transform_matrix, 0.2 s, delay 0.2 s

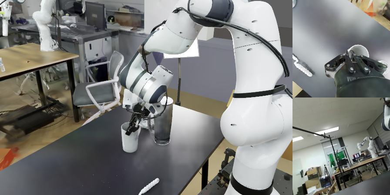R 560 -16 123, 37 30 -88, 70 -72 5, 11. Camera -163 629 757, 62 -66 -43, -73 -69 0
matrix: 0.616 0.696 0.368 0.560 0.629 -0.716 0.301 -0.016 0.473 0.046 -0.880 0.123; gripper: 0.011

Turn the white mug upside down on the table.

matrix: 0.535 0.792 0.293 0.571 0.760 -0.603 0.244 -0.008 0.370 0.093 -0.924 0.141; gripper: 0.000
